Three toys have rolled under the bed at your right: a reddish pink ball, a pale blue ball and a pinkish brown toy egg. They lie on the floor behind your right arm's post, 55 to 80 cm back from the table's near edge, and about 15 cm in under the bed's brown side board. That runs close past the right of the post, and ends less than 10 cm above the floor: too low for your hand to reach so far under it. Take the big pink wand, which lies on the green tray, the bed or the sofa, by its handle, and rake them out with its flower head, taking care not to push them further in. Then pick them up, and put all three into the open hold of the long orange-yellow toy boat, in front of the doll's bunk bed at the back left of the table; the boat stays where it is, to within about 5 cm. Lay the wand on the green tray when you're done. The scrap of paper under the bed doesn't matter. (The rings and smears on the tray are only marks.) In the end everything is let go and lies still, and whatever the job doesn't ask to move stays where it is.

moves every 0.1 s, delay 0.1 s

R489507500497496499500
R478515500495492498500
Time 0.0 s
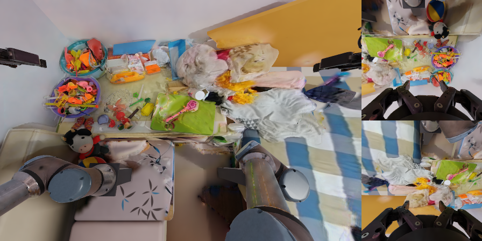C571 R615588323499589546400499500088 L375586327498588548400498500088

R458529500490484496500
R441542500486478494500
R426552500483472493500
R416559499481469492500
R410563498481467491500
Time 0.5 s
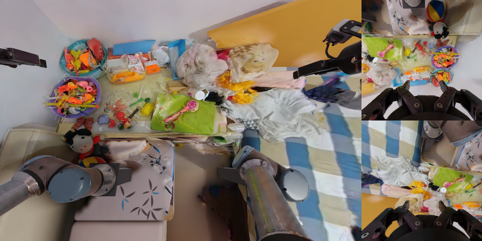C571 R602597324496593535402503483088 L375586327498588548400498500088

R407565497480466490500
R406566496480466489500
R405567495481466489500
R405567494481466488500
R406568493482466487500
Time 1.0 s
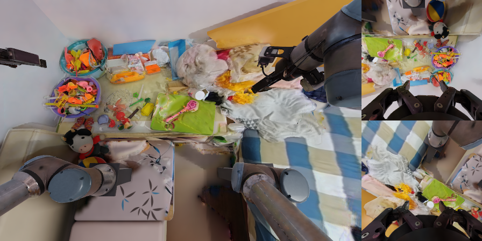C571 R575616323497599514414505449088 L375586327498588548400498500088

R406568493482466487493
R406567493483467486493
R406568493484468487488
R407568492485469487488
R407568492485471488487
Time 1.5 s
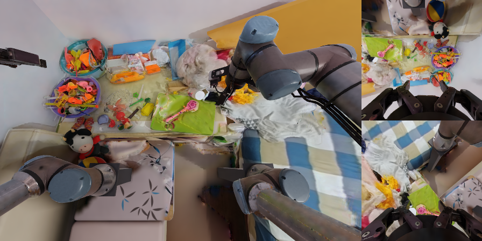C571 R544639321510599494440502420081 L375586327498588548400498500088

R406568492486472489491
R406568493486473490489
R406568493487474491491
R406569493488474491489
R407570493489474491491
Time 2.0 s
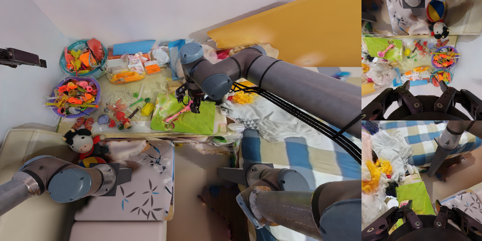C571 R519657320523596486462495408071 L375586327498588548400498500088

R409572493491473490488
R410573493492471489491
R413574494496467486493
R416575494500463484495
R423570496505460481500
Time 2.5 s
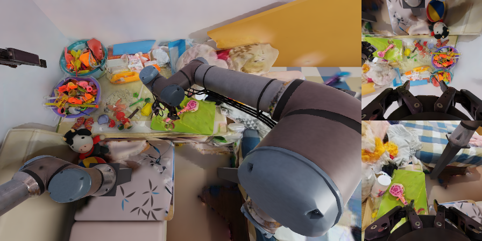C571 R492678318537592486490489401059 L375586327498588548400498500088

R428564497508457480500
R435558499512456479500
R440553501514456479500
R451552504515461481500
R462551507514465483500
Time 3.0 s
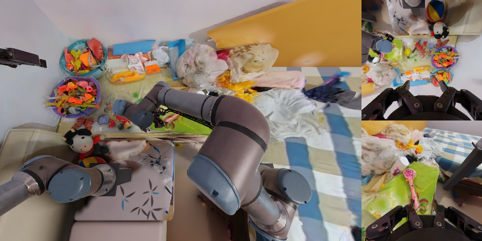C571 R471697318556582514531495405058 L375586327498588548400498500088

R478548509511475487500
R491544509508482491500
R498532507505490495500
R500521505503494497500
R502513502501497499500
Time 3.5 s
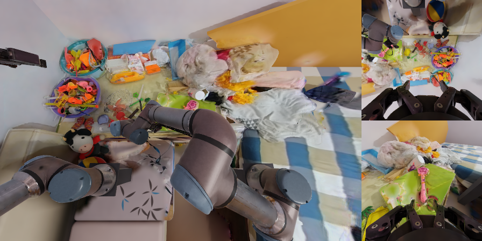C571 R464710320559572537554500416058 L375586327498588548400498500088

R501507501
R501504500
R500502500
hold
hold
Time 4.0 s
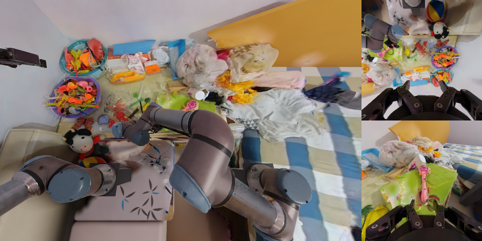C571 R465712321559571539555500417058 L375586327498588548400498500088

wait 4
R510507503500499500500
R519515506500498500500
R530526512
R538534518500497500500
R535534519
R532533518
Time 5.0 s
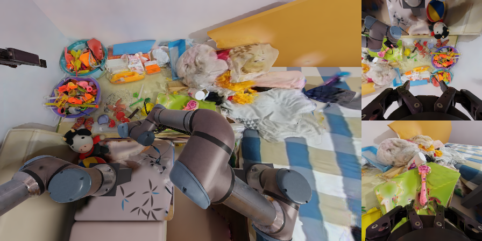C571 R471718323558571540557500418058 L375586327498588548400498500088

R523524513500499499486
R515515508500500500486
R509507505500500500460
R505503502500500500460
R503501501500500500460
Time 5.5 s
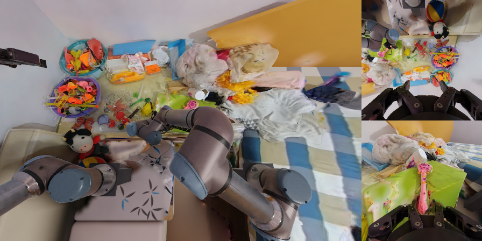C571 R477724327558571541558500419047 L375586327498588548400498500088

R502500501500500500466
R501500501500500500474
R501500501500500500477
R501500500500500500477
R500500500500500500477
hold
R500487500
R500475500
R499457498499501500490
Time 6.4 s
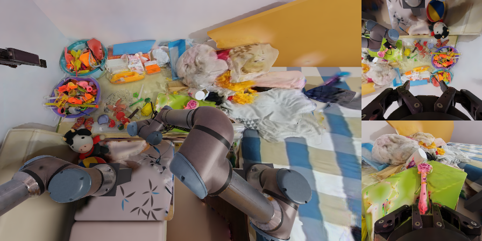C571 R478724327558571541558500419033 L375586327498588548400498500088

R497444496498502500490
R496447484493507499490
R494453472489512499490
R493469449483521497490
R493482429478528496490
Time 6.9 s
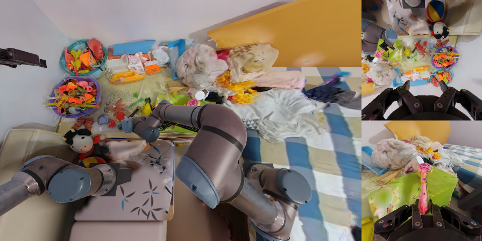C571 R477711324560572534554495416033 L375586327498588548400498500088

R497493408477534493490
R500500393477537490490
R510509384482535488490
R516513381487532488490
R527523383494524489490
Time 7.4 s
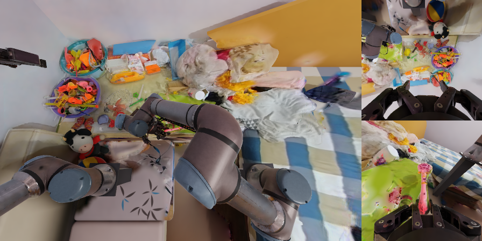C571 R477710293571570492519470407033 L375586327498588548400498500088

R536530387500518492490
R546539391505511494490
R551543396508506497490
R553547399511503499490
R555550401513502501490
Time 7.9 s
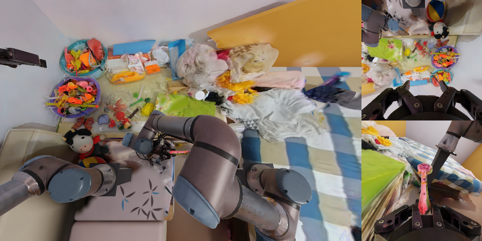C571 R488720263574565483504471405033 L375586327498588548400498500088

R555551401514502502490
R555553402514502503490
R554554402514502503490
R553555402514502503490
R554558403514502503490
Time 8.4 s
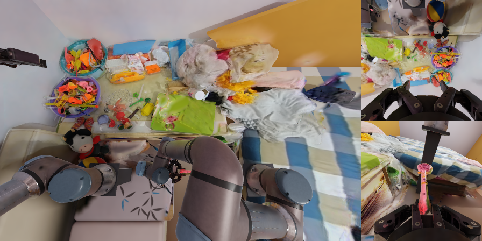C571 R504735234572568491502484401033 L375586327498588548400498500088

R554559404513501504490
R555562406513500505490
R555564408512499505490
R555568411511498505490
R555571414510497505490
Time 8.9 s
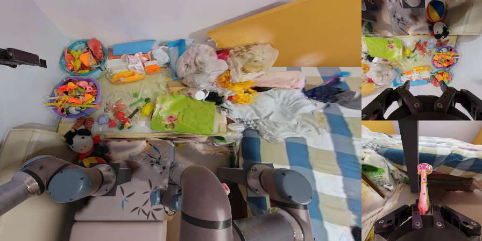C571 R519754205569572500502498400033 L375586327498588548400498500088

R555576418508496505490
R555580421507496505490
R554584425504497504490
R552588428503497503490
R550593432500499502490
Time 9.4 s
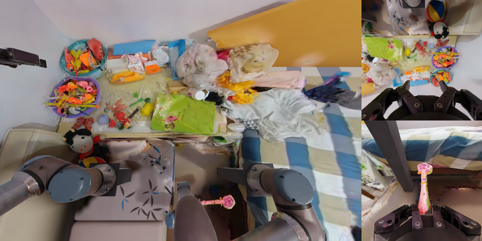C571 R535777180565575508505507400033 L375586327498588548400498500088

R548596435499500500490
R544601440497502498490
R540605444496504497490
R535610452495505496490
R531614458495506496490
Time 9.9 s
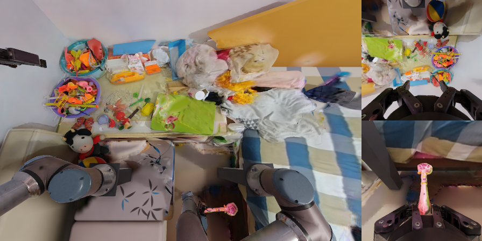C571 R550809160566575506504505400033 L375586327498588548400498500088

R525609469496505496490
R521604477496504497490
R516586486498503498490
R512569492
R508546496
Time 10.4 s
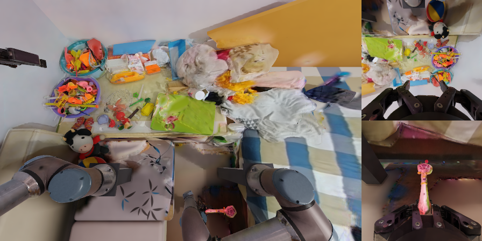C571 R556837152568573501500501400033 L375586327498588548400498500088

R505528498
R502515499
R501507499
R500503499
hold
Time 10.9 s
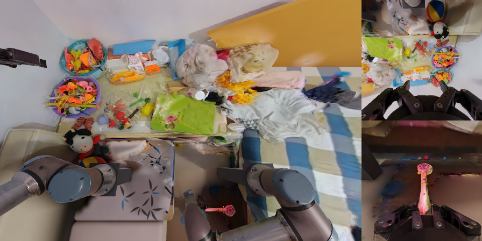C571 R557847152569573500499500400033 L375586327498588548400498500088

R500498499
R500497500
R500497500
R499497500
R498498500
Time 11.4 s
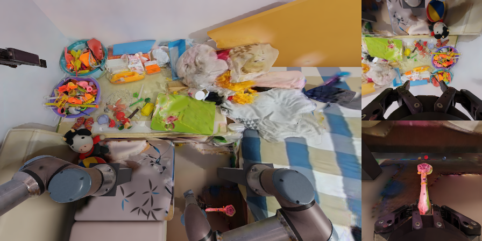C571 R558847152569573500499501400033 L375586327498588548400498500088

R498499500
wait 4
R510502491
R519504482
R538507465499500499490
R555510452
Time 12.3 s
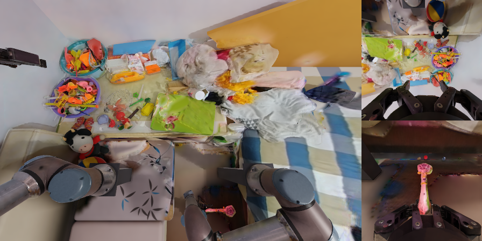C571 R558847150569573500499500400033 L375586327498588548400498500088

R570512441
R580513434
R586512440
R590511447
R591508461
